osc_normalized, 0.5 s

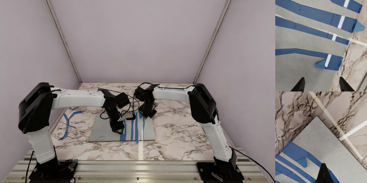R 294 -58 36, 4 5 -100, -65 -76 -6, 0. L 194 104 58, -11 -20 -97, -94 -31 17, 56. Camera -160 7 647, 77 -1 -64, 0 -100 2

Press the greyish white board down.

[0.000, 0.000, 0.000, 0.000, 0.000, 0.000, 1.00, -0.002, 0.002, -0.005, 0.000, 0.003, -0.007, -0.20]
